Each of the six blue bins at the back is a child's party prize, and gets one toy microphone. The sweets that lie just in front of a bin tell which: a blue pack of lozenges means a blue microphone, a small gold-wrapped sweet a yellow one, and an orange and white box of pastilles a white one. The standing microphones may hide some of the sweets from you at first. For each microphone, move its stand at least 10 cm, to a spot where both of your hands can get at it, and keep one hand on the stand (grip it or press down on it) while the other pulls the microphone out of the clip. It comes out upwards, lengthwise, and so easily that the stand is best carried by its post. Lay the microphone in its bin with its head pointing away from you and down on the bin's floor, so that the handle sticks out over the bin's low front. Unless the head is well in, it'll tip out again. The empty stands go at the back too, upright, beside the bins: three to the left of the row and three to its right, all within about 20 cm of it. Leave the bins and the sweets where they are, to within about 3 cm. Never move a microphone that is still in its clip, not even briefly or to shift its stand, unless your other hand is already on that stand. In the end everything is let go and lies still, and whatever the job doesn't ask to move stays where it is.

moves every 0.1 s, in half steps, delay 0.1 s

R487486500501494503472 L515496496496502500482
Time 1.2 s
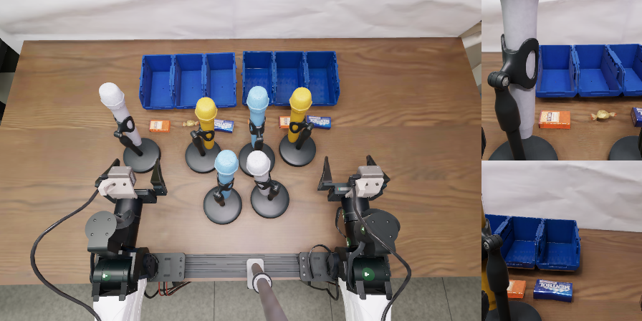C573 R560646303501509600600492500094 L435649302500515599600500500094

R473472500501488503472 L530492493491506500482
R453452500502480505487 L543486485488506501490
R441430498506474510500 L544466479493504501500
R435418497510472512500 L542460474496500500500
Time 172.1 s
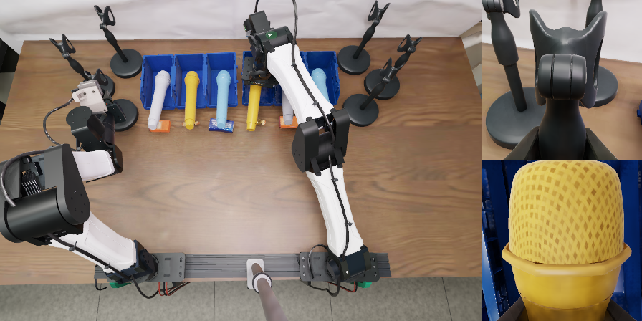C573 R509677374488596525598515489036 L398663356472525593596502528025

R502554492487500498490 L492506489504492500490
R502548492487500498490 L493504488503492499490
R503544490489500499490 L493502488501494498490
R503536493492500498490 L493502488501494498490
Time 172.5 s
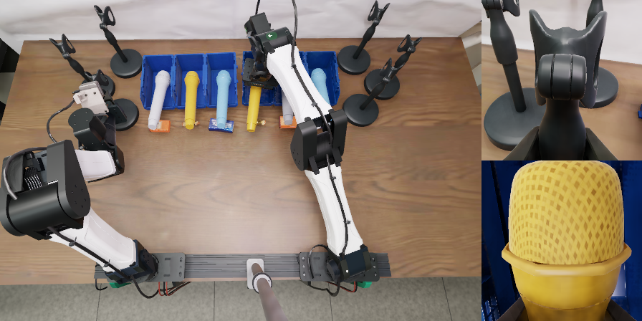C573 R509680374488597523598515489036 L398663357472523593596501528025

R503530490494498499490 L495502488501494498490
R503530490493498497490 L495502487501492498490
R503530488493498497490 L495502487501492498490
R503526488493498497490 L493502488501492498490
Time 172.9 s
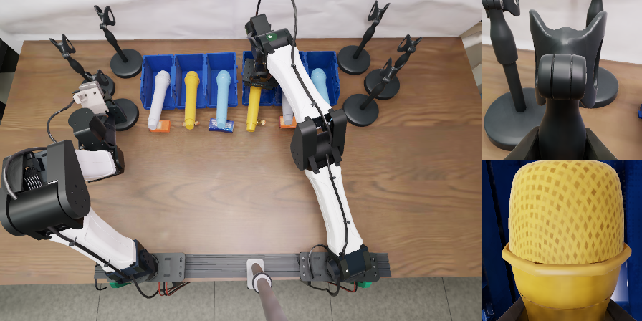C573 R509681374487596523598516489036 L398663357472523593596501528025

R503526490493498497490 L493502488501492498490
R503526490493498497490 L493502488501492498490
R503526490495498497490 L494502486501494498490
R502530492495498497490 L495502487501494498490
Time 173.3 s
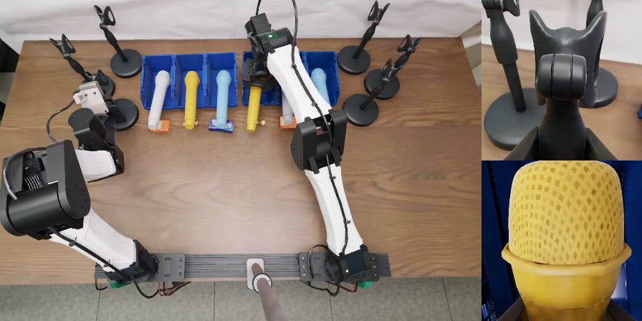C573 R509680374487596523598516489036 L398663357472523593596501528025

R503530488493498497490 L495502488501494498490
R504524487493498497490 L495502488501492498490
R504524487493498497490 L493502488501492498490
R504524487493498497490 L493502488501492498490
R504524487493498497490 L493502488501492498490
R503500495496500498514 L496500494500496500540
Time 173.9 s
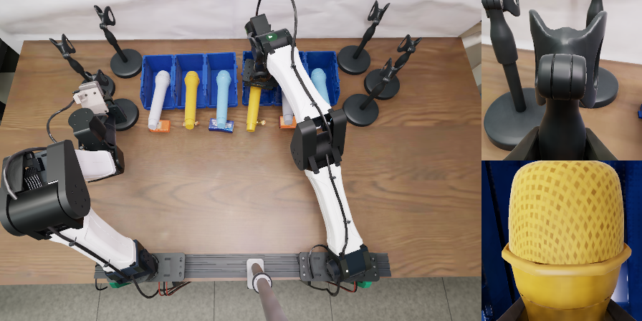C573 R509681374487597523598516489036 L398663357472523593596501528025

R498470504502500501511 L500498500500500500540
R497444505513500500510 L505480480500500500540
R496440503521498497500 L510462461500498500514
R504436487517500493500 L516442439
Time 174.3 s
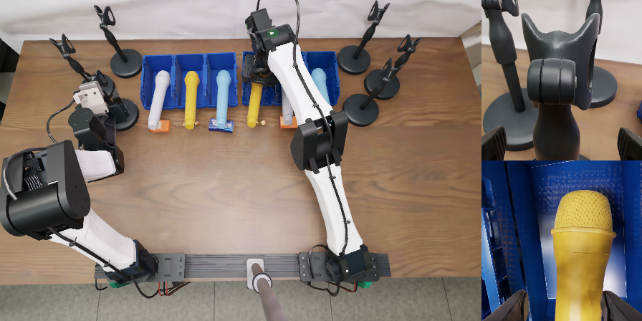C573 R509677375486596526598517489047 L398663356473524593596501528071

R506408492521500493500 L518432426502498501496
R501396476525500494523 L519438420500498500495
R498402450523500493523 L520448418
R496406427521498494511 L520450418
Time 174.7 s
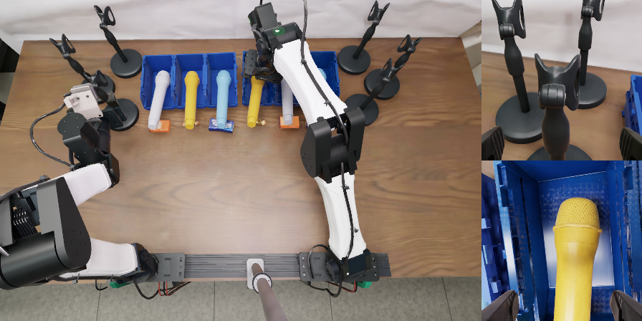C573 R511664372487593536598517490069 L402650345474523594596501527071

R494406421522500495500 L517450419
R497436447516500494500 L508472442
R499468470508502493500 L500492464
R500496491503502493500 L495520478496494500500
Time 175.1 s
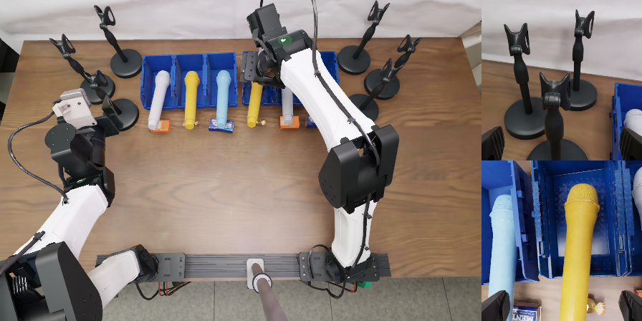C573 R510652363486589544598518493069 L405641338474520595597501526071

R502510492501502494500 L494528479492494498500
R499506493 L493526479494494499500
R497504492 L492524480494494499500
R496500494 L494524481494494499500
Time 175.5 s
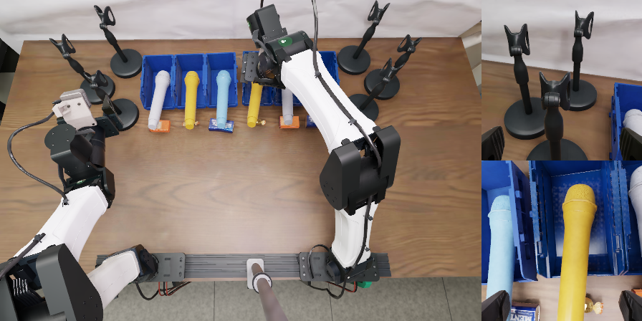C573 R510653363487589544598518493069 L405641338475520595597501526071

R496498494 L494522481494494499500
R496498494 L492522480494494499500
R496496494 L494522481494494499500
R496498494 L494522481494494499500
R496498494 L494522481494494499500
R496498494 L494522481494494499500
R496496494 L494522481494494499500
R496498494 L493516483496494498500
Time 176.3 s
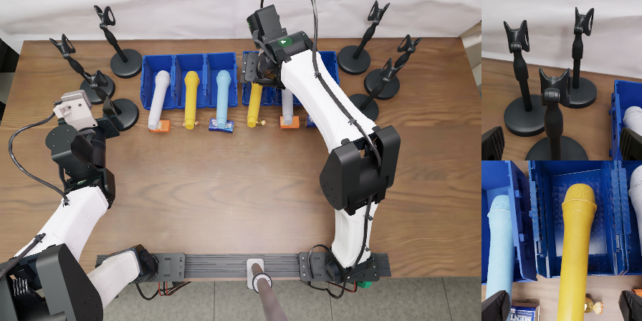C573 R511653363488589544598517492069 L405643337475522594597501526071

R496496494 L492506489
R497494496 L492502494
R497494496 L494500495
R497492496 L494500495
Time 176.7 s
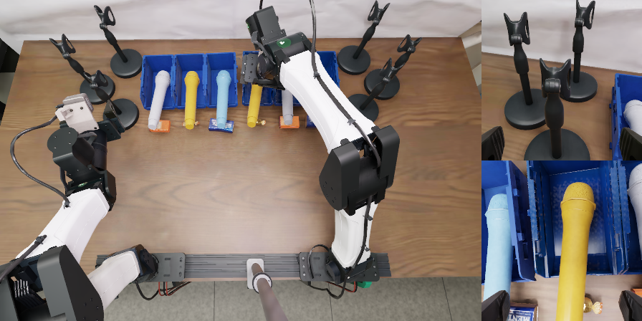C573 R510653362488589544598517492069 L405644336474523594597501526071

R497494496 L494500495
R497492496 L494500495
R497492496 L494500495
R497492496 L494502495
R497492496 L494502495
R497492496 L493502497
R497494496 L495502497
R497494496 L495502497
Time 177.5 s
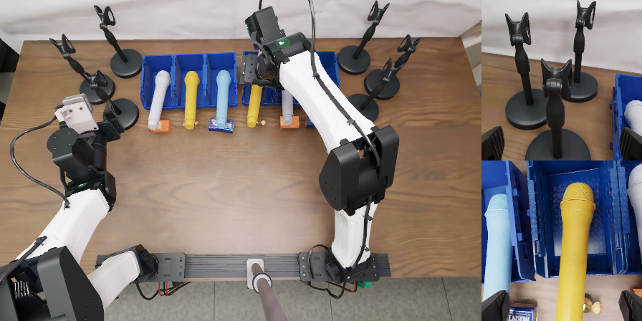C573 R510653362489589544598516492069 L405644336474523594596501526071

R498494499 L495502497
R500494500 L495502497
R500494500 L495502497
R500496500 L495502497
R500496500 L495502497
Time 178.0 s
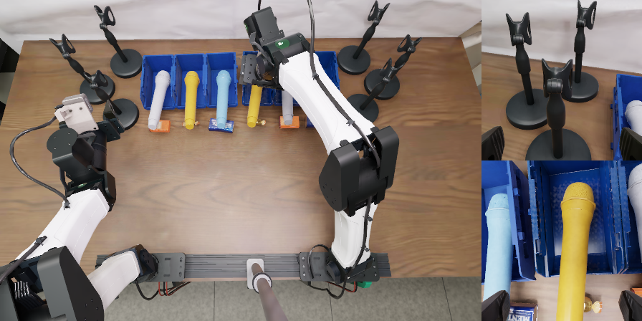C573 R510653362489589544598516493069 L405644336474523594596501527071

R500496500
R500496500
R500496500
R500496500
hold
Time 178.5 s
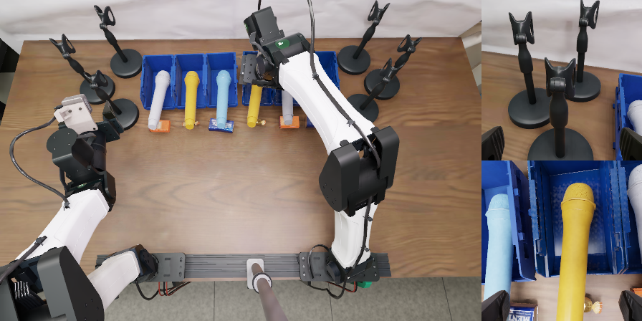C573 R510653362489589545598516493069 L404644335473523593596501528071

hold
hold
hold
hold
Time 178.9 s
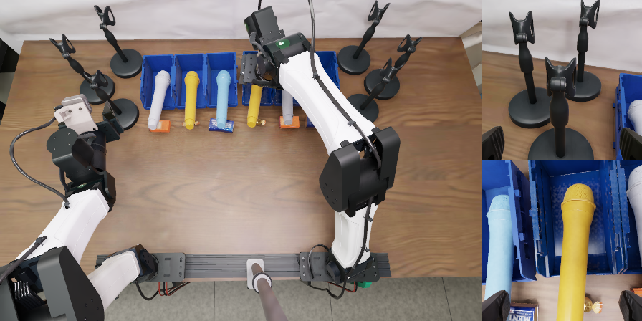C573 R510652362489589545598516493069 L404644335473523593596501528071

hold
hold
hold
hold
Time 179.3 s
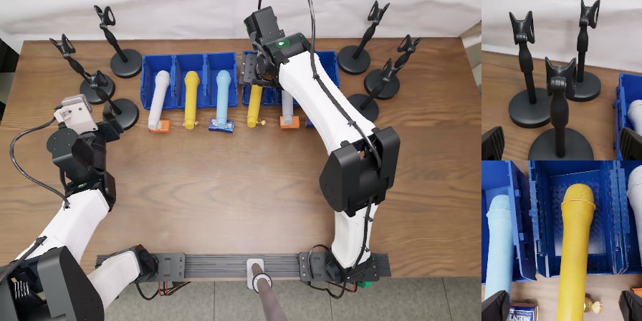C573 R510653362489589545598516493069 L404644335473523593596501528071

hold
hold
hold
hold
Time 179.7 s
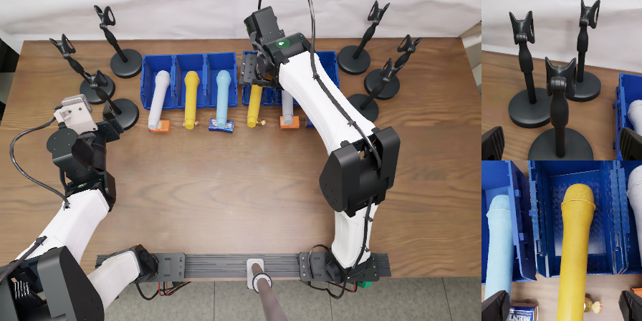C573 R510653362489589545598516493069 L404644335473523593596501528071

hold
hold
hold
hold
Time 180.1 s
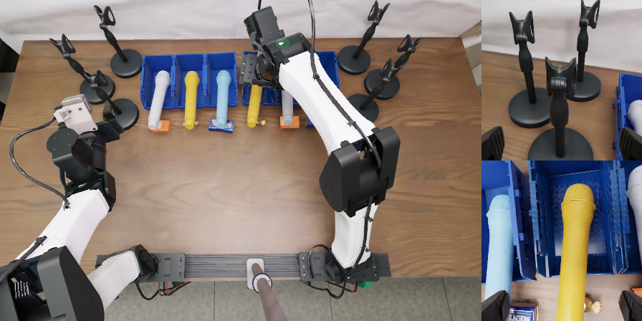C573 R510653362489589545598516493069 L404644335473523593596501528071

done
